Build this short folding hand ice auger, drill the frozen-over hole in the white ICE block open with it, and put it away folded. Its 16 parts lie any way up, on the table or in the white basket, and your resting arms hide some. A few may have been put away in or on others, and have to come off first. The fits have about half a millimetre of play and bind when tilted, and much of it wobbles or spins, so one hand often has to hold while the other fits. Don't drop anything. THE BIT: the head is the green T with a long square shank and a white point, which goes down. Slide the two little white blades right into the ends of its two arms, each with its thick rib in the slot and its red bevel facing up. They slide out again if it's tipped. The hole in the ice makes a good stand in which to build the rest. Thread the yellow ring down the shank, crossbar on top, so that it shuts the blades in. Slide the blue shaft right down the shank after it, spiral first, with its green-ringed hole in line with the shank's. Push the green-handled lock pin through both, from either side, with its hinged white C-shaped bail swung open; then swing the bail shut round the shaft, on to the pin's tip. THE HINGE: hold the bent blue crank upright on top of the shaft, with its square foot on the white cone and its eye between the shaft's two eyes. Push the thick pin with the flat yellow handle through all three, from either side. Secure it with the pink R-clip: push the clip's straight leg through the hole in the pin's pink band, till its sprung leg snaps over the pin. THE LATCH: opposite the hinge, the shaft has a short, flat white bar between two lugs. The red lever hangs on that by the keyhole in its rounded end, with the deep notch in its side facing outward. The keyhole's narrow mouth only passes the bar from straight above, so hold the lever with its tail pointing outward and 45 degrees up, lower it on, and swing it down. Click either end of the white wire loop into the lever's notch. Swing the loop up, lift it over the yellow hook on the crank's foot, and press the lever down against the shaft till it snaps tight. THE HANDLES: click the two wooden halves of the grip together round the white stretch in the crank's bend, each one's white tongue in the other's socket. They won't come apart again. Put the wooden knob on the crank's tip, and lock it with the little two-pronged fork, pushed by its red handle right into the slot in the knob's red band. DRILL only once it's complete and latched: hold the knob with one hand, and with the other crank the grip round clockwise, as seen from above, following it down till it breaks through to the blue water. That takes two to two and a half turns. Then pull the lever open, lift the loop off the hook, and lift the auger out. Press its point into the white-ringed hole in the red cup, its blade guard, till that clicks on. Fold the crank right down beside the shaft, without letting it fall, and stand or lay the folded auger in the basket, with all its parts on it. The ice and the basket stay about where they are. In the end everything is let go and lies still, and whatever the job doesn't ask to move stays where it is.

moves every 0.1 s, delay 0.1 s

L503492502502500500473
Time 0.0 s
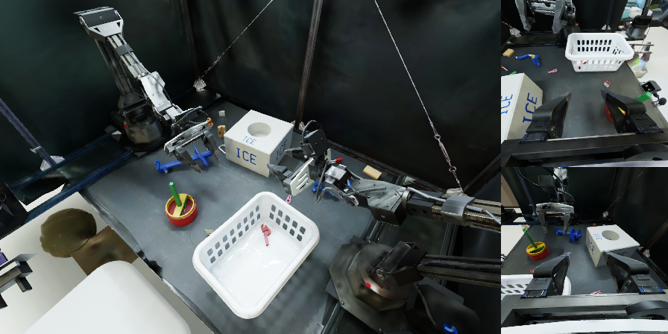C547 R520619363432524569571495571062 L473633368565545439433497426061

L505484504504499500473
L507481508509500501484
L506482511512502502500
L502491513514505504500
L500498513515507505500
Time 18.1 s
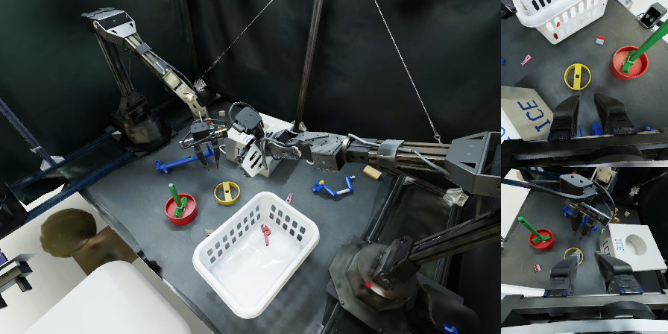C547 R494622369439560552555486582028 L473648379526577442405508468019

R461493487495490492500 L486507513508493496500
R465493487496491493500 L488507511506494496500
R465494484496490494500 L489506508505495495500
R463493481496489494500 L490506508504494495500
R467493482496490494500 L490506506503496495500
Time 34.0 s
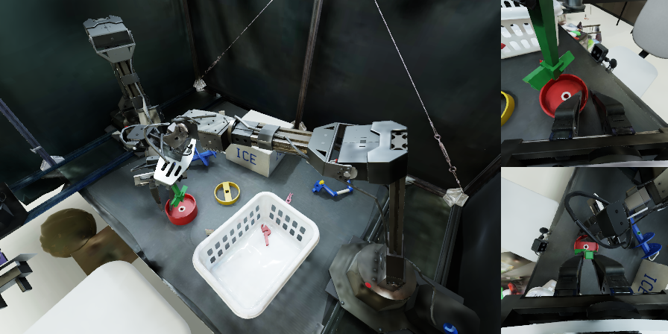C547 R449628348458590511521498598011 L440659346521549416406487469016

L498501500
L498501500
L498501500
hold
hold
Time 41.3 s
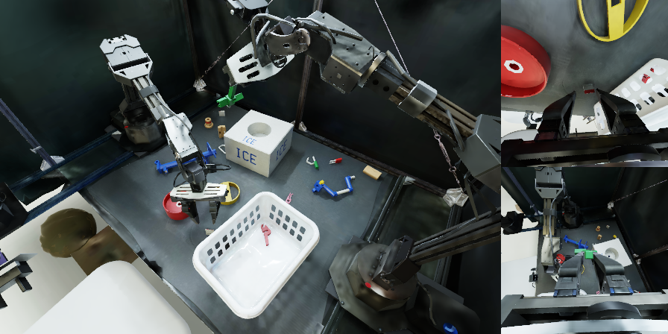C547 R493569374445559559573500568011 L471659336513596476599485492041

L502490496
L502491497
L502492498
L501494499
L501497500
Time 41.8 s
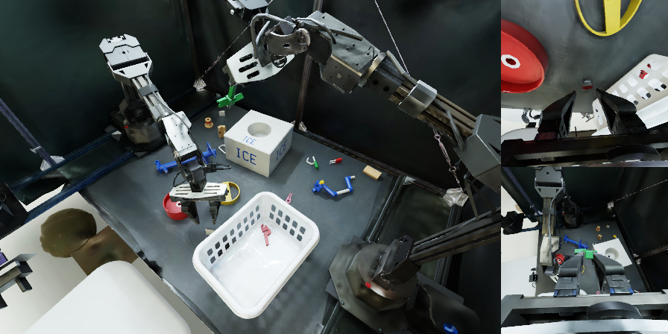C547 R493569374445559559573500568011 L472657335514596475598484493041

hold
hold
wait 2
L502505496499500499500
L504508493
L504511492498499499500
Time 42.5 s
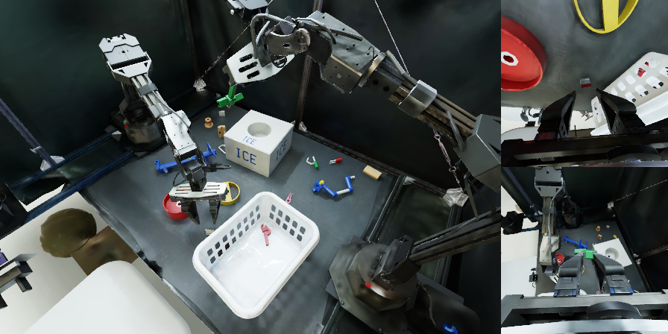C547 R493569374445559559573500568011 L473656334515595473598483493041

L502513496
L500516498
L499518499
L499519499
L499520499502500502500
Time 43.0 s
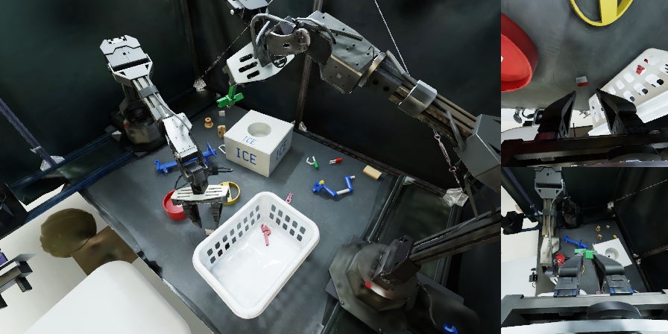C547 R493569374445559559573500568011 L474658332517594470598480494041

L499519498
L499516498
L499513499
L498511500
L498510500
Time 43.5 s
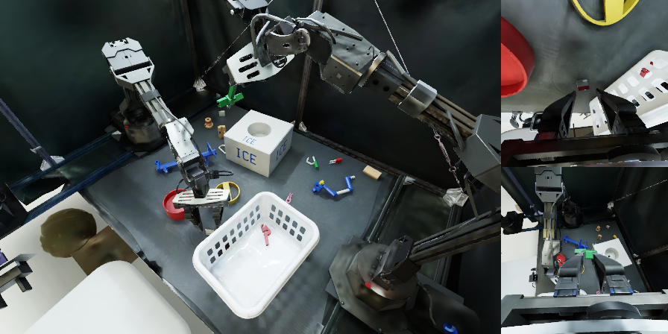C547 R493569374445559559573500568011 L475660331517594470598481495041

L498510500
L498508501
L498505500
L499502500
hold
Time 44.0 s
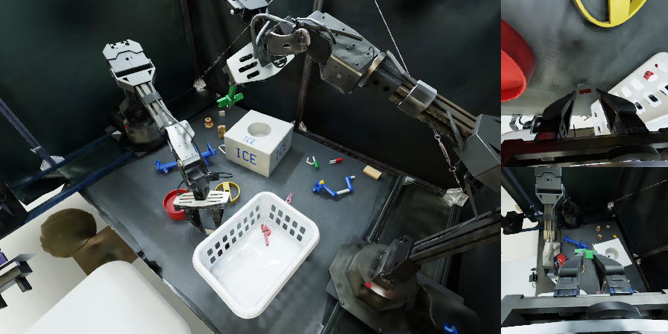C547 R493569374445559559573500568011 L474663331516595472598482494041

hold
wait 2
L500500500500500500460
L500500500500500500460
L500500500500500500474
L500500500500500500476
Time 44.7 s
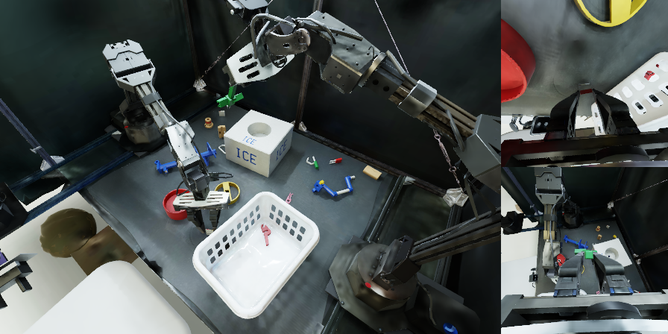C547 R493569374445559559573500568011 L474663331515595472598482494025

L500500500500500500476
L500500500500500500476
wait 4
L501490500
L500481500
L499472508500502497490
L499465516499503495490
L500462525499506490490
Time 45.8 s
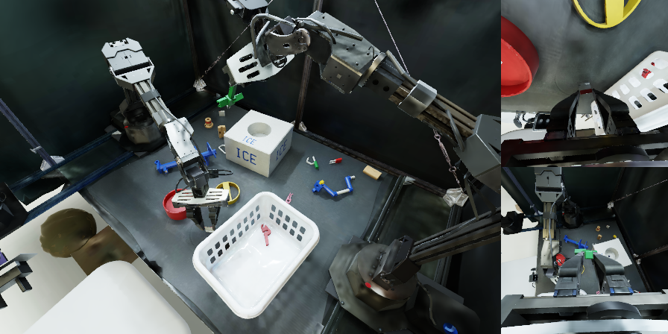C547 R493569374445559559573500568011 L473659332516595472598482493025

L502466532499508488490
L504471531499507488490
L508471532499508485490
L510472533500510483490
L511471532500512481490
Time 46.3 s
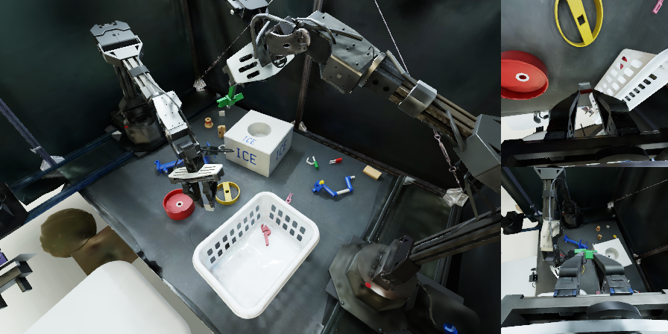C547 R493569374445559559573500568011 L473646343528591468591464480025

L512473531500512481490
L511474527501512481490
L510476525502512481490
L509477523502512480490
L508477521503512480490
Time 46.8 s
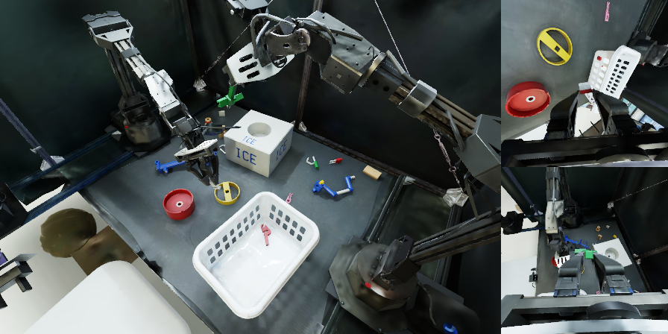C547 R493569374445559559573500568011 L477635353546580462572441463025

L507479519503512481490
L507479518504512481490
L506480516504512481490
L505480516504512481490
R500505505500501500490 L503481514505512481490
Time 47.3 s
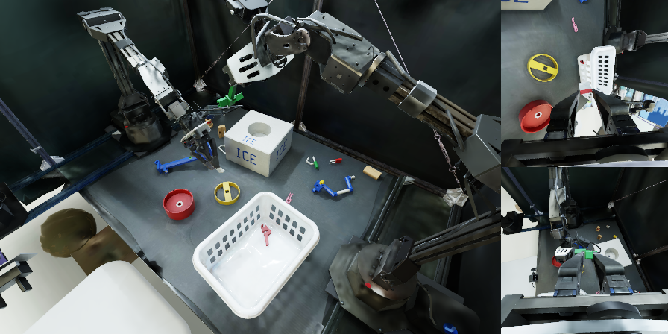C547 R493569374445559559573500568011 L479626359558568455547428449025

R499511509501503501490 L503481513505512480490
R498517513501504501490 L501481511506512480490
R498519514502504500490 L500482510506512480490
R499513509 L499482508506512481490
R500506504 L498483508506512481490
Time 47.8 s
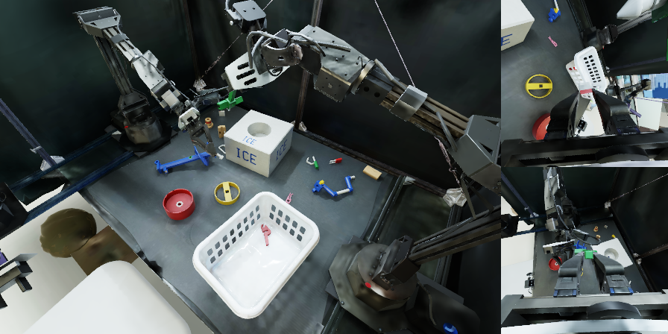C547 R492574378447558562576500565011 L479616363567552447510423437025

R500502501 L497483507506512481490
L496484507506511481490
L495485506507511481490
L493485505507511480490
L492486504507511480490
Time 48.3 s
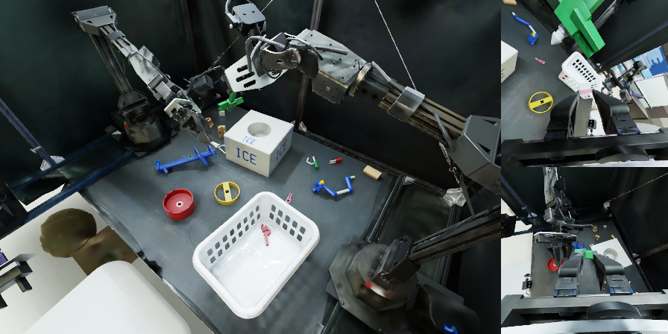C547 R492575378447558562576500565011 L477607364569537438476431432025

L491487503507511481490
L491488502506510481490
L490488502506510481490
L489489502506510481490
L489489502507510481490
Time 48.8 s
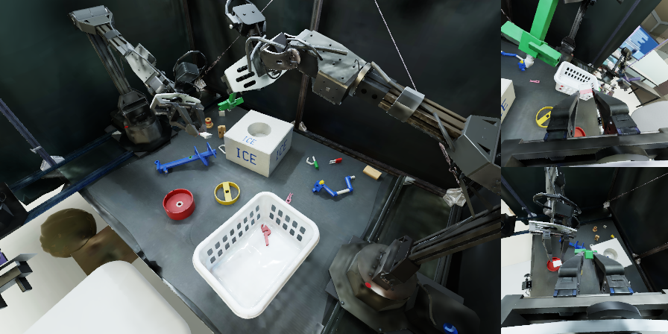C547 R492575379448558563576499565011 L473601364567524430448447433025

L489490502507510481490
L488491502507510481490
L489493502507509481490
L489494503507509480490
L496495508507506480490
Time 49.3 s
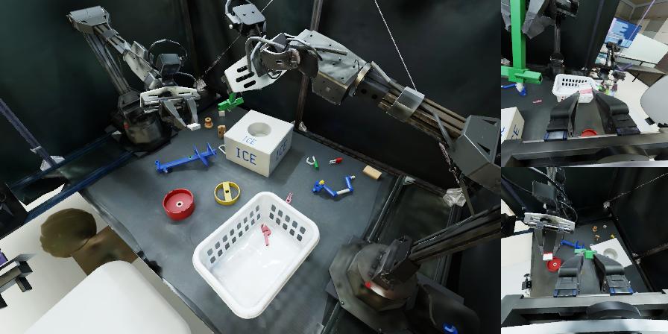C547 R492575379448558562576499565011 L467594364559511420424476440025

L503495514508504480490
L513499519506499487490
L517501520503496494490
L518505519502494498490
L515505515502495499490
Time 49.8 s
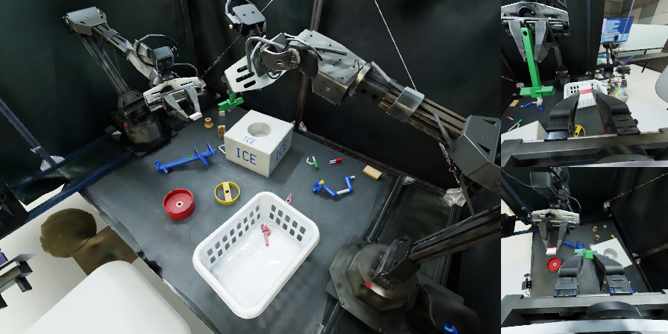C547 R492575379448558562576499565011 L469590370559505420419499441025

L512506512501496499490
L511505510
L510506508
L510507508500498502490
L510508507500497502490
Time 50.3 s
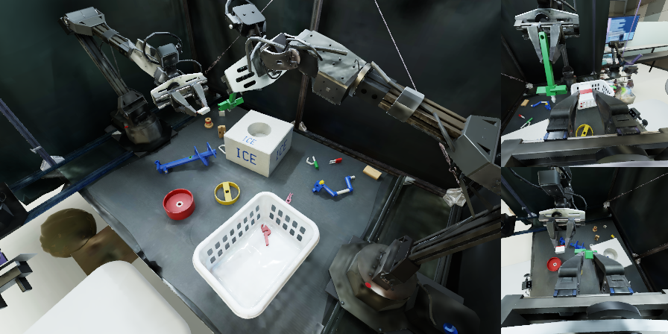C547 R492575379448558562576499565011 L473590374562504422422503438025

L510507507500498502490
L510507507500498502490
L509506506
L507505503
L505504501
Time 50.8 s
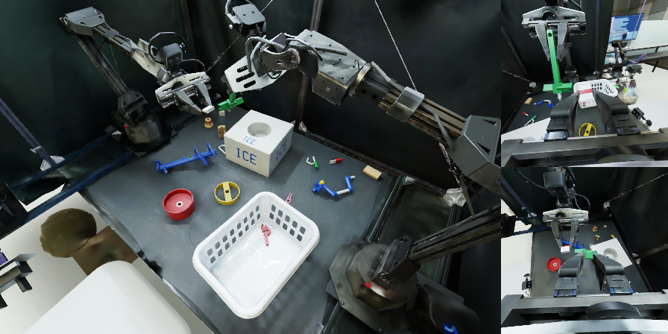C547 R492575379448558562576499565011 L475591376564504423423503436025

L505504501
L505504501
L504503501
L504502501
L502501501
hold
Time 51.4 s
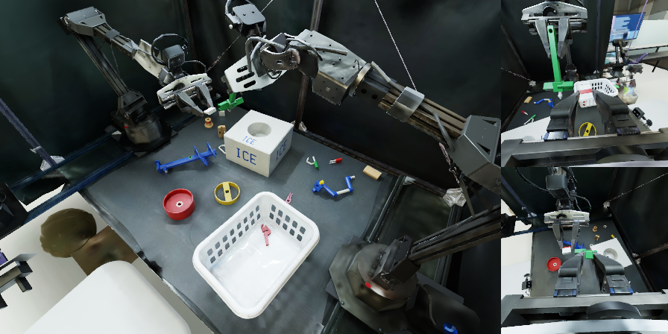C547 R492575379448558562576499565011 L476592377564505424423502436025

hold
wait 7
L502500502500504499490
L504500503499507498490
L507499505499509497490
L506500504499510496490
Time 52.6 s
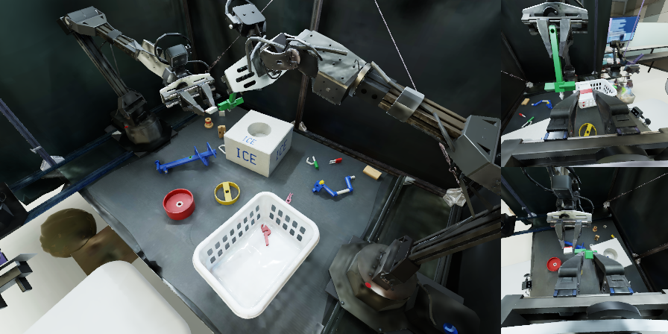C547 R492575379448558562576499565011 L477592378560504420420501440025

L503499501499507497490
L500499500500504499490
hold
hold
hold
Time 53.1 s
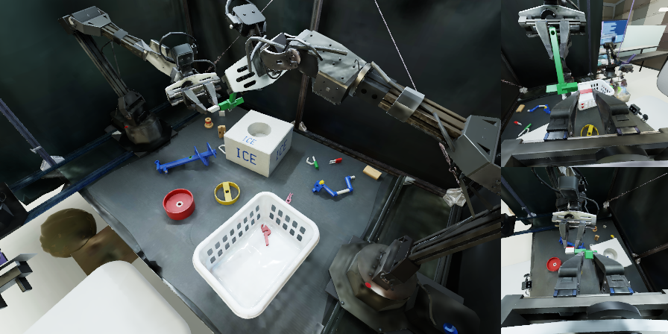C547 R492575379448558563576499564011 L478592378554502416416503446025

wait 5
L501501500
L501501501
hold
L501500501
L501500501
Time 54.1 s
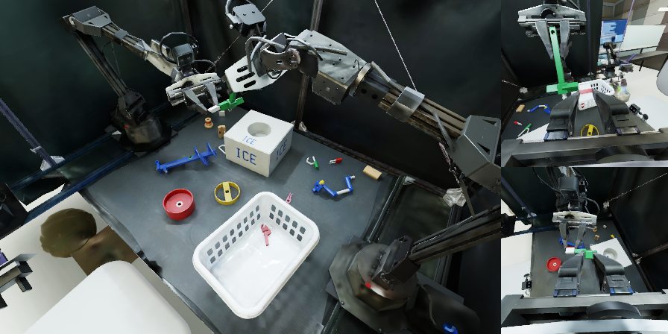C547 R492575379448558563576499564011 L479592378554502416416503446025

L501500502
L501499502
L502500502
L502500502
L503500502
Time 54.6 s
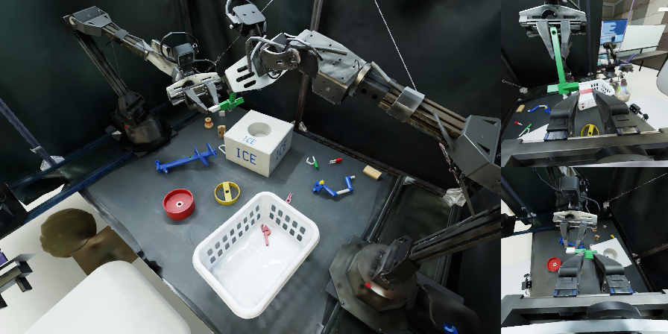C547 R493575379448558563576499564011 L479592379554502416416503446025

L503500502
L503499503
L503500503
L502500503
L503499503
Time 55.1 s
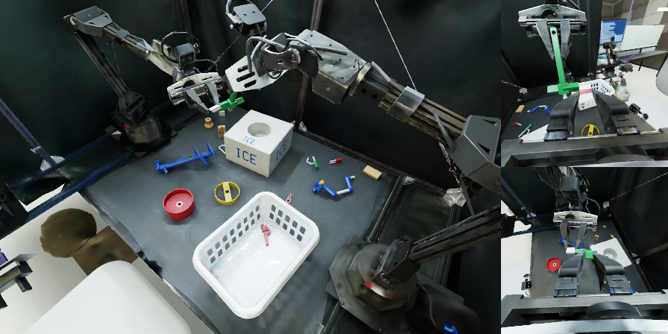C547 R493575379448558563577499564011 L479592379553502415415503447025

L502500502
L502500502
L502500502
L502500502
L502500502
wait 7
L499500499
L497501497
L497501498
R498501499 L496500499
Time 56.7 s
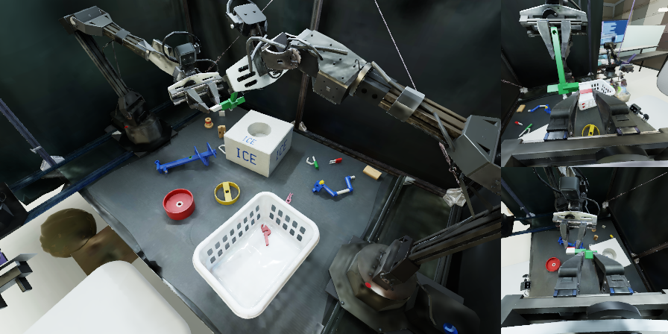C547 R493575379448558563577499564011 L480592379554502416416503446025

R498500499 L496499500
R498501499 L495498500
R498500498 L496498499
R498500499 L496498499
L497499498
L498499498
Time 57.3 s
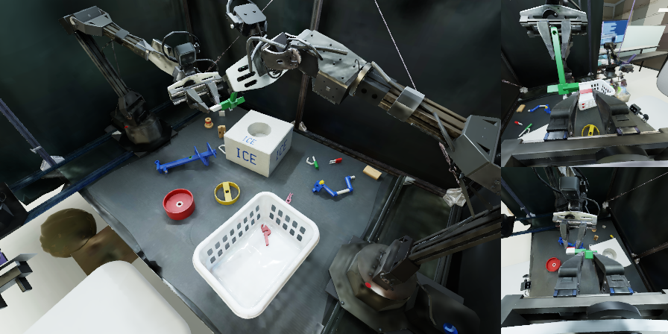C547 R493575379448558563577499564011 L480592379554502416416503446025

L498501498
L498501497
L498502498
L498504499
L497503499
L497502501
L497501501
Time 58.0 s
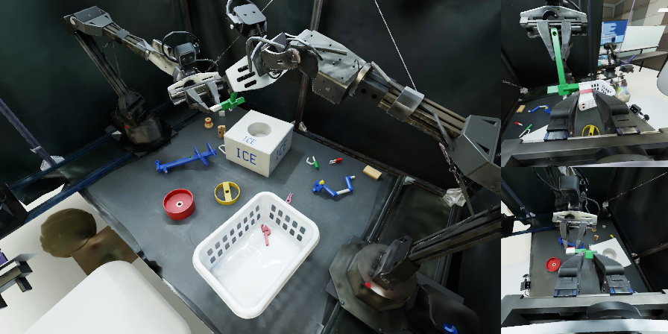C547 R493575379448558563577499564011 L480591379554501416416503446025

L497500502
L497498502
L497497501
L499498500
L500498500
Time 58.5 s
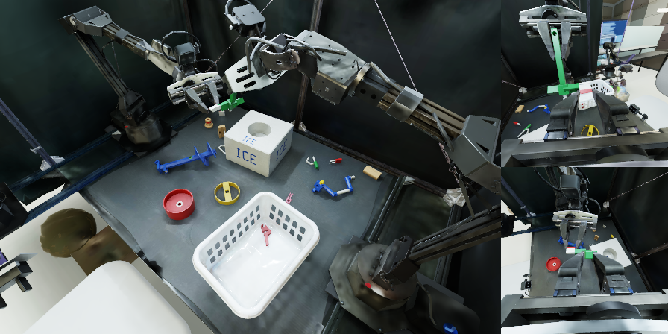C547 R493575379448558563577499564011 L479592379553502415415502447025

L501500499
L501501498
L501502499
L500504500
L499503502
L498502503
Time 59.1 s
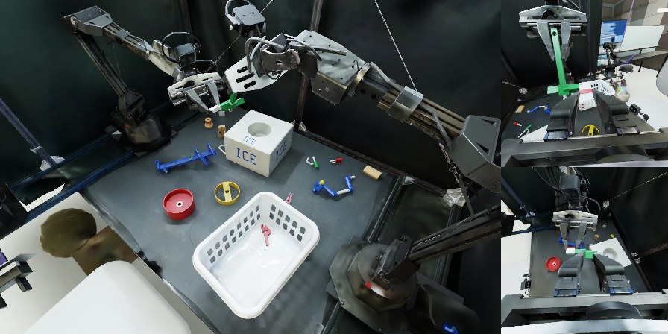C547 R493576379448558563577499564011 L480592379553501416416503447025

L498500503
L498499504
L498499503
L499499502
L500499501
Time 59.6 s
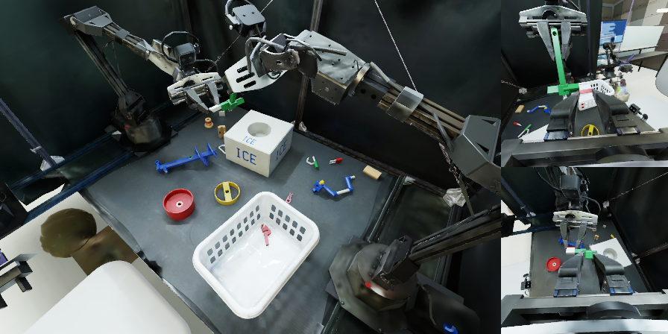C547 R493575379448558563577499564011 L479592379553501415415503447025

L500499500
L500500500
L500501501
L500500501
L499500501
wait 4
L497500499
L495500497
L493501495
L491501493
L490501493
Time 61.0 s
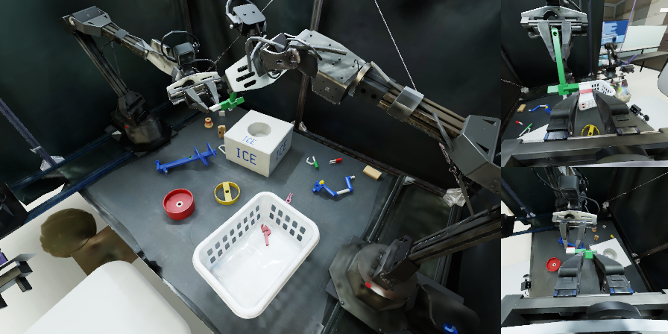C547 R493575379448558563577499564011 L479591379555501417417503445025

L492501493
L493501494
R502501501 L493502494
R502501501 L493502494
L493502494
L494502495
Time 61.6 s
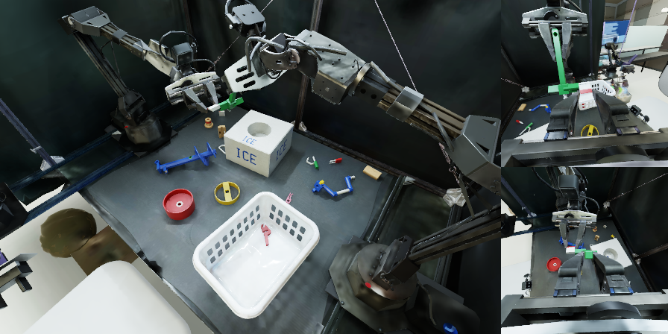C547 R492575379448558562576500565011 L479591379556501417417503444025

R502500501 L496501496
R503500502 L497500497
R502500502 L497500497
R502500502 L497500497
R502500502 L498500498
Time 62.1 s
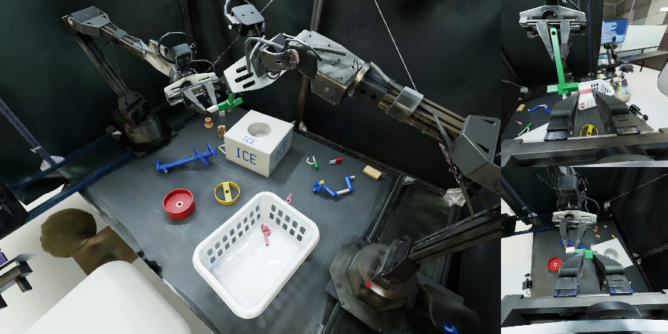C547 R492575378447558562576500565011 L478592378555502416416503445025

R502500502
R502500502
R502500501
R502500501
hold
L501500501
L502500502
L503500502
L503500502
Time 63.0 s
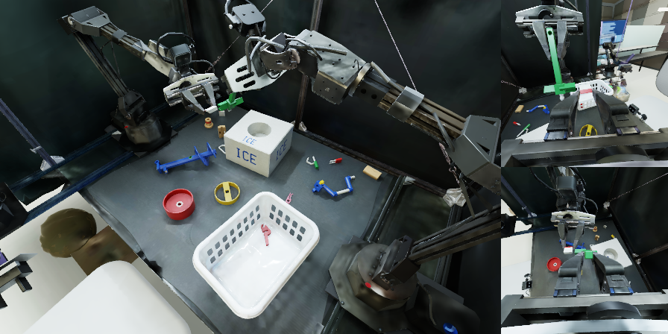C547 R492575379447558562576500565011 L477592378554502416416503446025

L503501502
L504501503
L504501503
L504501503
L505501503
L504500502
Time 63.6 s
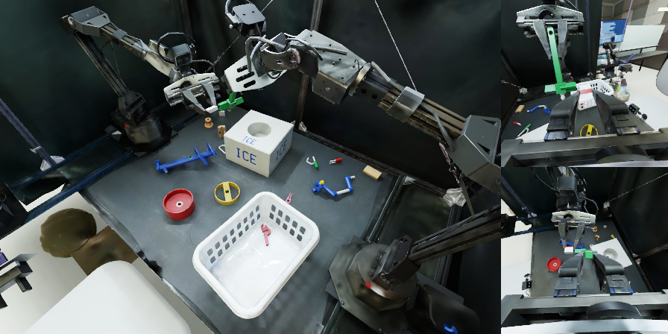C547 R492575379447558563576500565011 L477592378554502416416503446025

L504499502
L503498501
L503497502
L504497502
L503497501
